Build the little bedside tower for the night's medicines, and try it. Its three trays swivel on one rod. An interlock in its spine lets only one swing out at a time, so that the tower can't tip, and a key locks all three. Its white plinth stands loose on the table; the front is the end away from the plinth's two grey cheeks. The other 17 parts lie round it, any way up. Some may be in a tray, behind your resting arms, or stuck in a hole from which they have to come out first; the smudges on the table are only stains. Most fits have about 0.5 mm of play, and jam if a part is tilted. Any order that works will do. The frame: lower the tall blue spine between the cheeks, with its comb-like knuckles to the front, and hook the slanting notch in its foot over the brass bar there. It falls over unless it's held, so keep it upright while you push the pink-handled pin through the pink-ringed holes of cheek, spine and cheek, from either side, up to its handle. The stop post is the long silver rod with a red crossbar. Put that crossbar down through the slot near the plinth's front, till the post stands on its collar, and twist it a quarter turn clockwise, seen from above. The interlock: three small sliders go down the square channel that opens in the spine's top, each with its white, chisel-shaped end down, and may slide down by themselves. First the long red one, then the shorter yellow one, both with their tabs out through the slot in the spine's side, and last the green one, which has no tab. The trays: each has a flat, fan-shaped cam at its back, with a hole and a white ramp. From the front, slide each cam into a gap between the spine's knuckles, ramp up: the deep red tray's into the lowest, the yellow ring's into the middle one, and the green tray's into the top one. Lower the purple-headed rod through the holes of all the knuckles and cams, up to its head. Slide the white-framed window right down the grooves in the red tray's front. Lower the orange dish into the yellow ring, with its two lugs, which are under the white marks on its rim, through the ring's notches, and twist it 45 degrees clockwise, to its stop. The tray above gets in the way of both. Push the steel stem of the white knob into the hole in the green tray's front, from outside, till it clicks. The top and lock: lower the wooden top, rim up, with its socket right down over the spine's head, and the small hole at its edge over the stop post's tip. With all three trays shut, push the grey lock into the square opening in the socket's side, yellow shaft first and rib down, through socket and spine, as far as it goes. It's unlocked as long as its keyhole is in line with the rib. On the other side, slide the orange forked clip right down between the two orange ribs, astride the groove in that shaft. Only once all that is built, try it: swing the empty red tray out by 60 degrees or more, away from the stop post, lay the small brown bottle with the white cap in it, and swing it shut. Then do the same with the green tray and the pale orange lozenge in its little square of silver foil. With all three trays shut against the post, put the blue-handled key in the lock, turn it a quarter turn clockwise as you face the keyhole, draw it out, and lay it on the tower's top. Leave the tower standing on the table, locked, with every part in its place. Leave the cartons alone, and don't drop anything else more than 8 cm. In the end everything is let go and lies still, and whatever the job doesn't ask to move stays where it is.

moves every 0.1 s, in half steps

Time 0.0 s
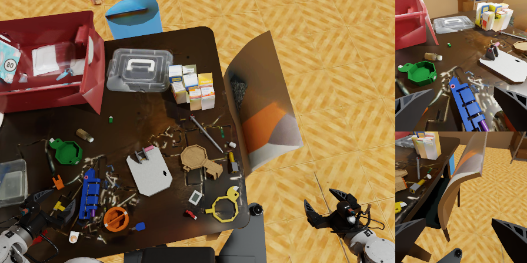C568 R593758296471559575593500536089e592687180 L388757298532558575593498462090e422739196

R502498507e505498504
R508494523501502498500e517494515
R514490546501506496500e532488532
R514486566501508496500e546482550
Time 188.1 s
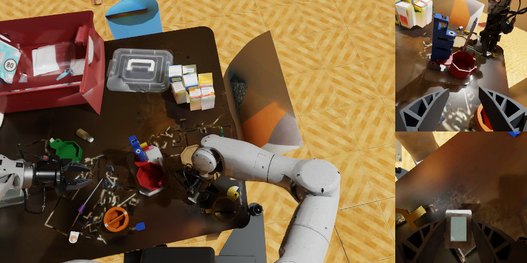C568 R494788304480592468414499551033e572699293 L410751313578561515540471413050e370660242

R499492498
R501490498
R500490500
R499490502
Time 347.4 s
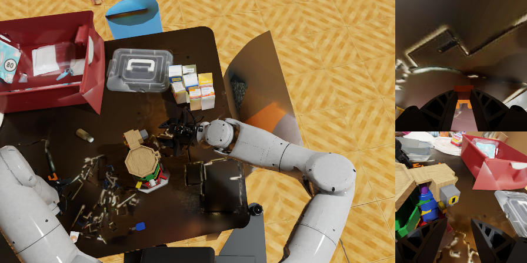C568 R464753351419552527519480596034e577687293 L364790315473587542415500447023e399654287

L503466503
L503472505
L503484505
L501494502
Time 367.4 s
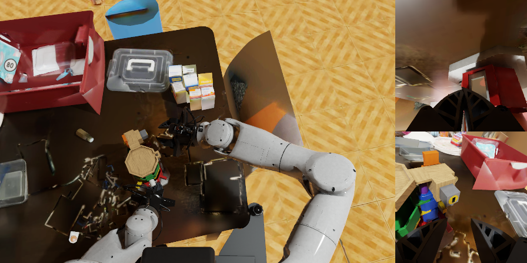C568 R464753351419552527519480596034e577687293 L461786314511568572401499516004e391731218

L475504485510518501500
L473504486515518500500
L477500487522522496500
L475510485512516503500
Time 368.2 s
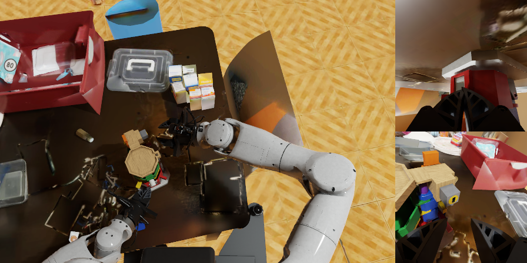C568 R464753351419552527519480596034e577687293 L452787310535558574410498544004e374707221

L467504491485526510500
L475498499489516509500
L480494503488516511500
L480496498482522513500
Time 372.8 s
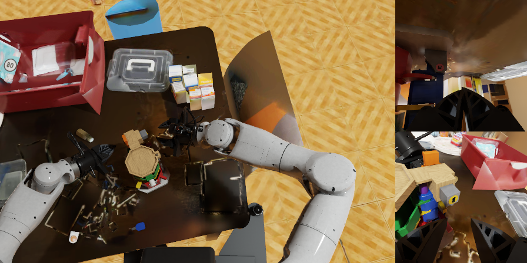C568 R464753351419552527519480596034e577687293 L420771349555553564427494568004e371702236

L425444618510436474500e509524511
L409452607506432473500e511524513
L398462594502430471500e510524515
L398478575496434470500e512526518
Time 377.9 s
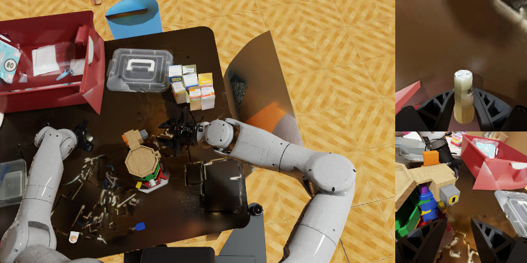C568 R464753351419552527519480596033e577687293 L384793365500589545448538423028e386720257

L497468503
L498468501
L499466504
L497466503
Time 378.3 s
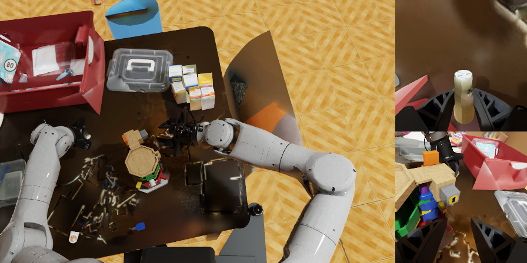C568 R464753351419552527519480596033e577687293 L384787365499589545448538423028e384718256

L499466504
L497472503
L497484503
L497494503
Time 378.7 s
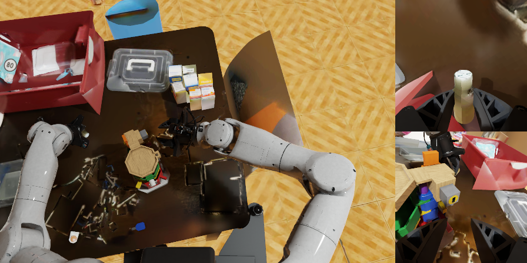C568 R464753351419552527519480596033e577687293 L384784365499589545448538423028e383717256

L499496502
L499496502
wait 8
R511534468496494501500e510516493
R540606395482478499500e531550471
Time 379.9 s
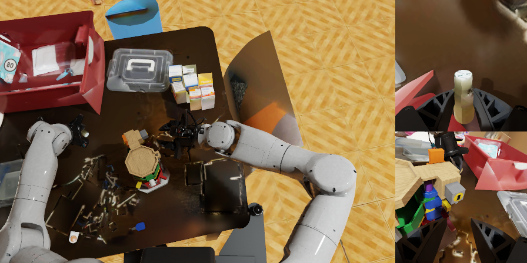C568 R466757345417552521514483597033e578690291 L384783366499589545448538423028e383717256

R568662326468464497500e546572455
R565636344471470498500e539560457
R531562426485488500500e519526478
R506510485
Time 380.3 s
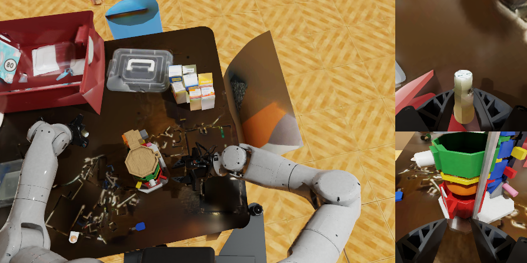C568 R475778322416555500498497600033e584699285 L384783366499589545448538423028e383717256

hold
hold
hold
R490506499502500501473
R480512498502500501473
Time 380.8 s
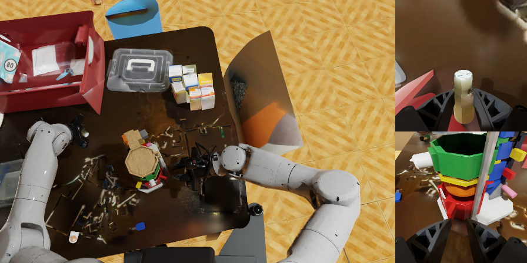C568 R474778322416554501499497600013e584699285 L384783366499589545448538423028e383717256

R482514497500500500486
R482514499
R479516500
R482512499
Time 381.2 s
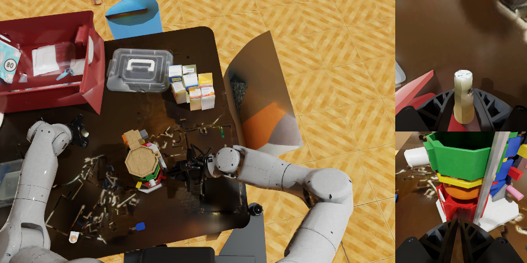C568 R470781322416554500498497600004e580701287 L384783366499589545448538423028e383717256

R482512499
R477516502
R482512499
R484504491501510504500
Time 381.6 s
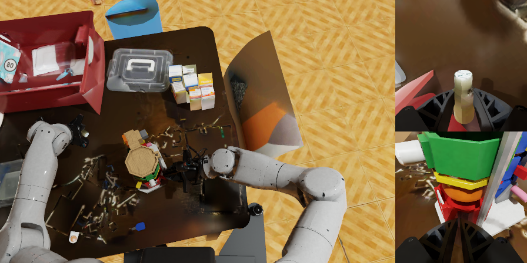C568 R467783322416554502500496600004e578704288 L384783366499589545448538423028e383717256

R483500485502522509500
R485502473500522508500
R482502474499522510500
R479500478501524513500
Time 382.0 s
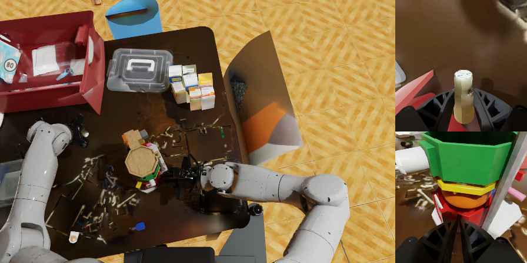C568 R463783319414548518518495598004e580708284 L384783366499589545448538423028e383717256

R482500476501520511500
R481500478502520515500
R476498481505524520500
R483504481502518513500
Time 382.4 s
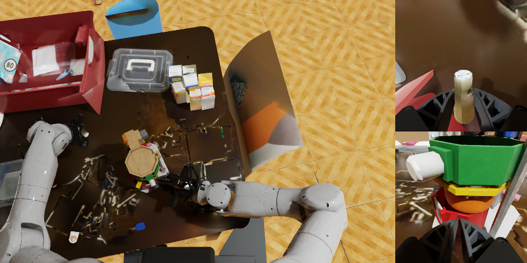C568 R460784316414538533534496594004e580715280 L384783366499589545448538423028e383717256

R479500479501516511500
R475498487504522514500
R474500480503520511500
R474502480504518509500
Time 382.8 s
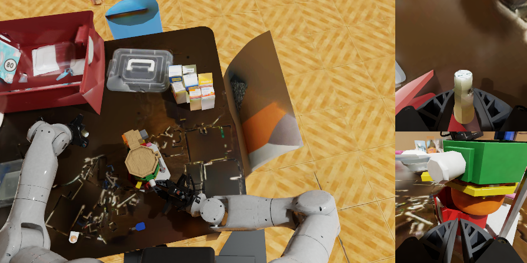C568 R456784313417530547548496588004e577722277 L384783366499589545448538423028e383717256

R471498485505518512500
R469500483505520512500
R480500490502512507500
R476500491502506507500
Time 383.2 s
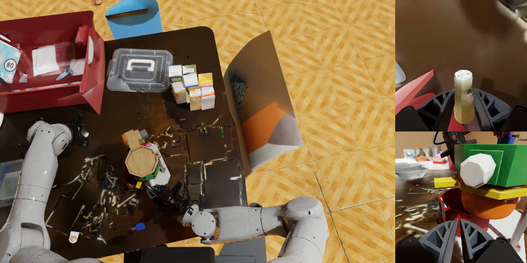C568 R452783311421523557558497582004e571729274 L384783366499589545448538423028e383717256

R475500501508506509500
R469502493507506510500
R471502494506508508500
R469500493506506508500
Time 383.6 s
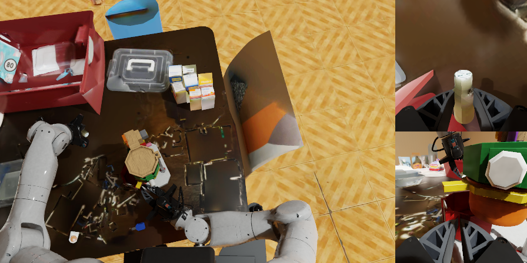C568 R446783310423515562562496578004e565733272 L384783366499589545448538423028e383717256

R470500496506504510500
R484502498503504505500
R487500501
R482498503
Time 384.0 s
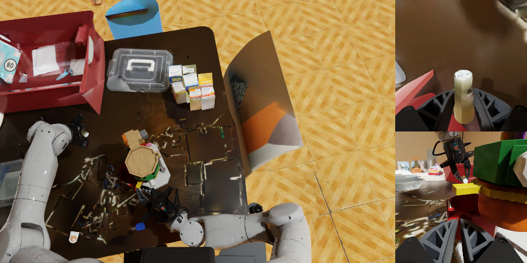C568 R442783310424512563563497577004e561736271 L384783366499589545448538423028e383717256

R480500505
R482500503
R482500503
R484500504
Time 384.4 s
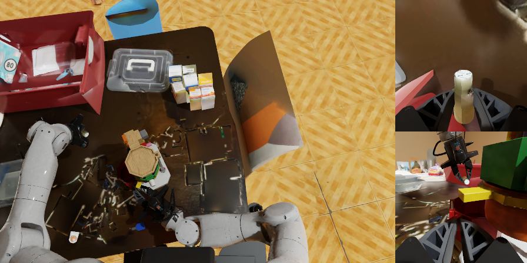C568 R439783311424511564564497577004e558736272 L384783366499589545448538423028e383717256

R487502502
R487502501
R487500501
R489500501
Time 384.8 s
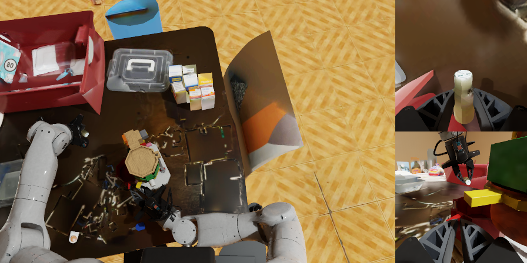C568 R437783311424511564564497577004e556737272 L384783366499589545448538423028e383717256

R491500502
R491500502
R489500501
R489502501
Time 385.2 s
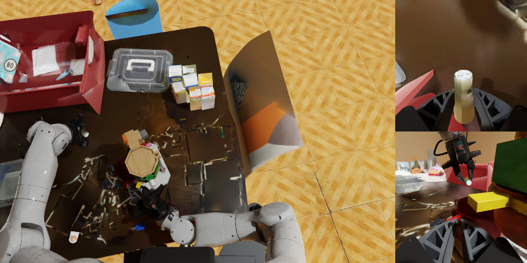C568 R435783312424511564564497577004e555737272 L384783366499589545448538423028e383717256

R489502501
R491500502
R491500502
R489500501
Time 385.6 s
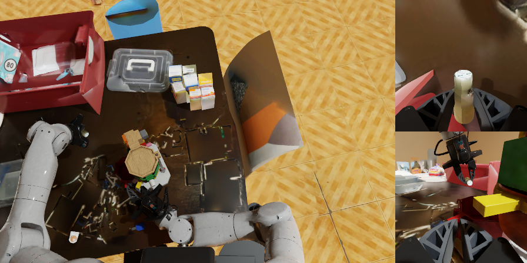C568 R434783312424511564564497577004e553737272 L384783366499589545448538423028e383717256

R489500501
R492500500
hold
hold
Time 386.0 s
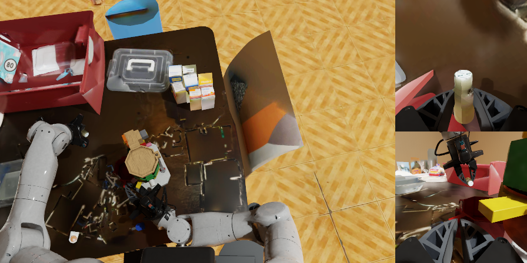C568 R433783312424511564564497577004e553738272 L384783366499589545448538423028e383717256

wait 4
R510500493
R519498485
R524498480
R524498480
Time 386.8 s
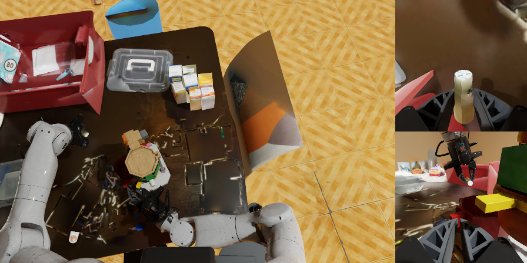C568 R436783309424511564564497577004e555737272 L384783366499589545448538423028e383717256

R524498480
R516500486
R518500488
R524496490
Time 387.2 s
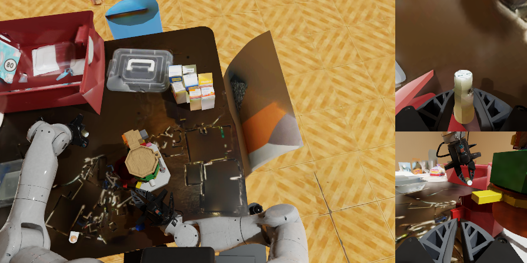C568 R439782307424512564564497577004e559737271 L384783366499589545449538423028e383717256

R530496490
R530494490500498500500
R530494490
R528492489500496500500
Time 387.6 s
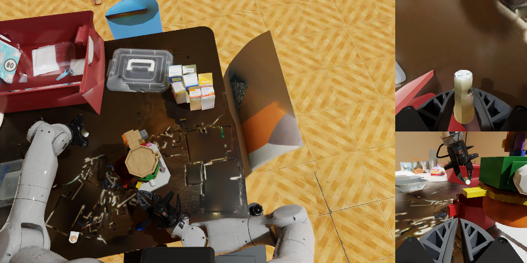C568 R445781305423512563563497578004e565735270 L384783366499589545449538423028e383717256

R519496493
R519494499
R523490498501498498500
R529490500501496498500
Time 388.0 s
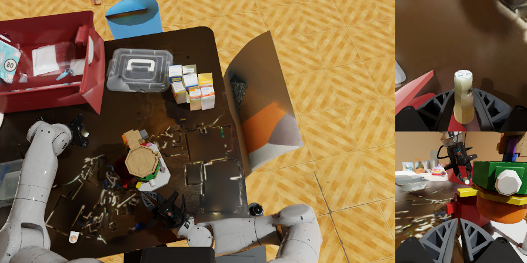C568 R449780304422513561561497579004e569733270 L384783366499589545449538423028e383717256

R531490501
R531492501500496500500
R530490498
R531492501499496498500
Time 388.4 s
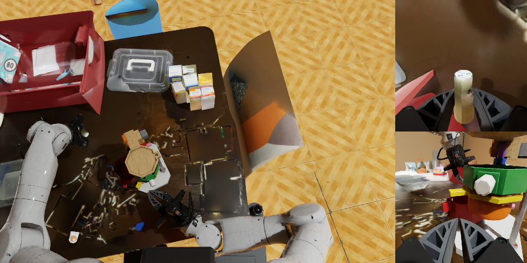C568 R455778304420513559559497580004e575729270 L384783366499589545449538423028e383717256

R521494498
R520490502
R521484500500496500500
R524482503
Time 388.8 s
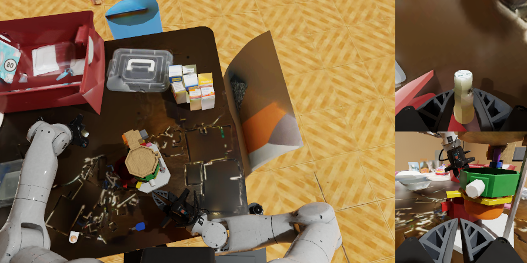C568 R459776304419514557557497582004e580726270 L384783366499589545449538423028e383717256

R526482503498496499500
R525482501
R526480503501496498500
R525480501
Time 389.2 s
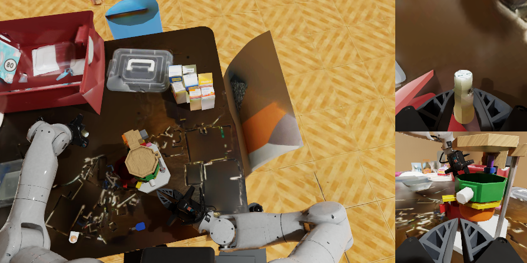C568 R464772305418515555555497584004e585721270 L384783366499589545449538423028e383717256

R518486503
R515486500498498499500
R516480501498496499500
R520474504499496498500
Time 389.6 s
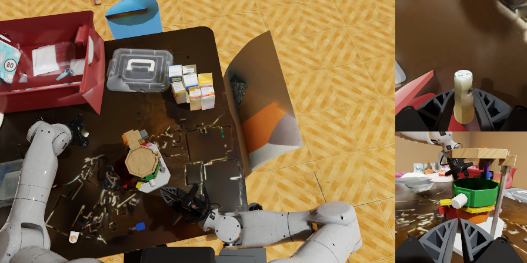C568 R467769305417516553553498585004e589717269 L384783366499589545449538423028e383717256

R518474503
R518474503500496500500
R518476503498494499500
R519474505
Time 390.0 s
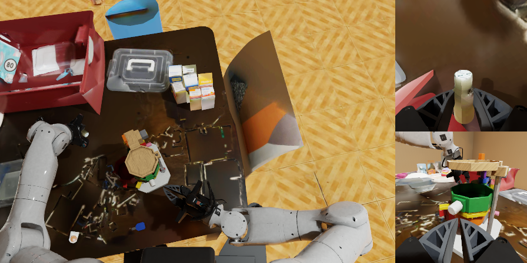C568 R470764305415517550550498586004e593712268 L384783366499589545449538423028e383717256

R513480504
R506490502
R502496501
hold
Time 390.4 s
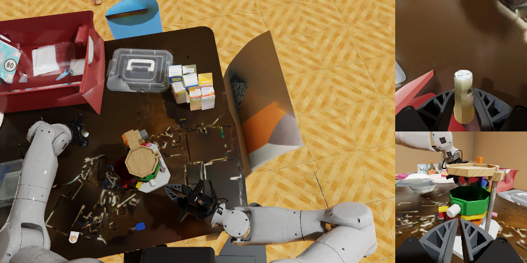C568 R471762306415517550550498586004e595711268 L384783366499589545449538423028e383717256

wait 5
L493498496501502504490e496498493
L473490486506512516490e483494472
L454478470512528530490e468482443
L455468454515544542490e458466421
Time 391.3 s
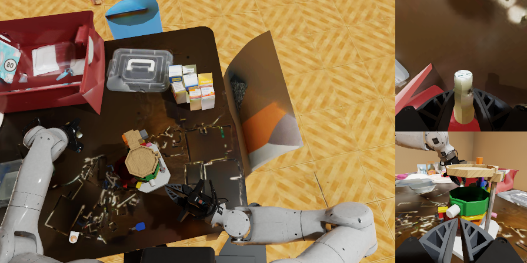C568 R471762306415517550550498586004e595711267 L378778363493585553432535435028e379714249

L479464442512556547490e453450416
L517466434505568549490e457434425
L551474429497574547490e463426442
L573488427491570539490e470426458
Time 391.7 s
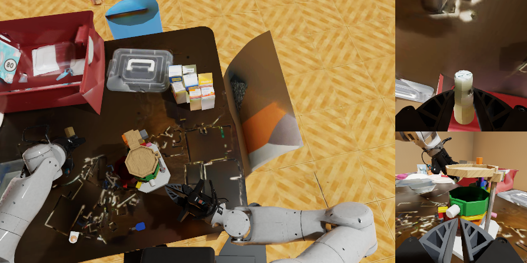C568 R471762306415517550550498586004e595711267 L384770352494580560403509478028e371702236

L573500433490558528490e480438476
L550506454491536516490e489460488
L519508476494514507490e497484497
L504504493
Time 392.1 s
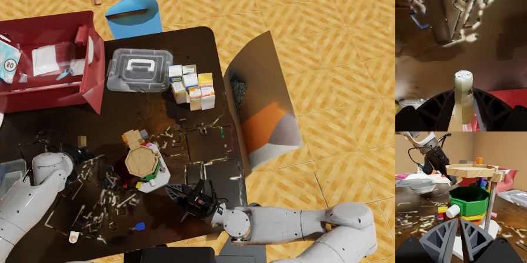C568 R471762306415517550550498586004e595711267 L392770344498582557400498500028e369695233

hold
hold
hold
L496498499499502502490e498494499
L488492497498508506490e494476500
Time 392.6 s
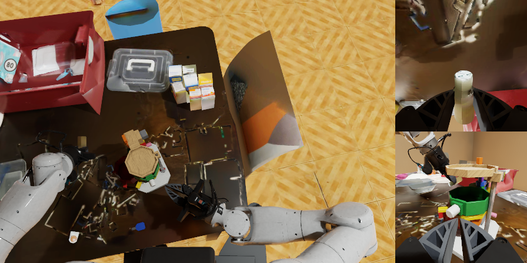C568 R471762306415517550550498586004e595711267 L392770344499582557400497501028e368693234

L483484493499518512490e491450504
L486480490495530517490e491428510
L506484487491540518490e493416525
L532490484484548518490e500410544
